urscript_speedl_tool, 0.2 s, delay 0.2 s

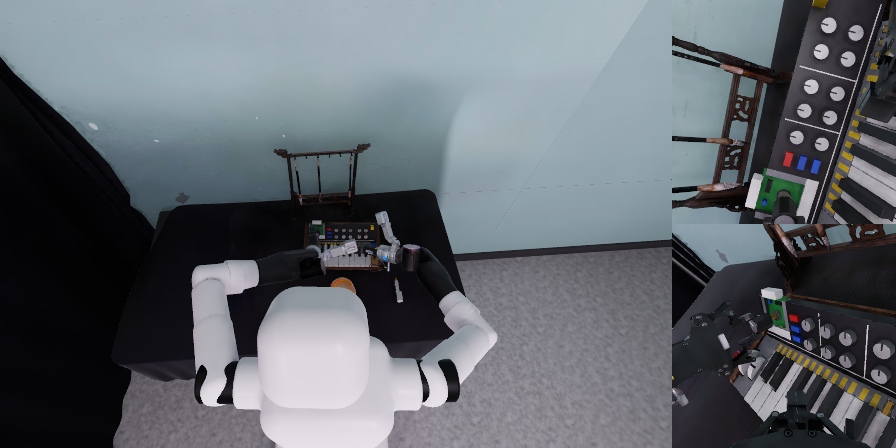R 43 1158 694, -78 43 46, 62 58 52, 0. L -92 1155 736, 0 54 84, 25 81 -53, 23. Camera 1257, -1 82 57, 100 1 0

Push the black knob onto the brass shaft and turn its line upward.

speedl(in_tool([0.000, 0.000, 0.000, 0.00, 0.00, 0.00]), a=5) # right
rq_move(255) # right
speedl(in_tool([0.003, 0.000, 0.003, 0.00, 0.00, 0.00]), a=5) # left
rq_move(255) # left
